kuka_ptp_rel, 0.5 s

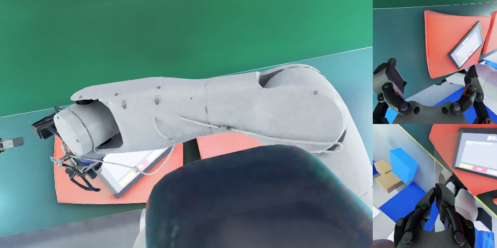R joints -143 108 160 -75 86 31 45, 225 263 284, -27 42 -87, 46 -74 -50, 0. L joints 100 17 -72 -81 -41 -36 -51, 349 489 181, 22 -49 -84, -13 -87 47, 120. Camera 188 27 958, 15 -3 -99, -19 -98 0

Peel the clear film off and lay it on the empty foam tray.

R: PTP_REL {A1 2.07, A2 -16.41, A3 -1.65, A4 -19.23, A5 4.75, A6 -0.95, A7 -10.56}
L: GRIP(120.6)
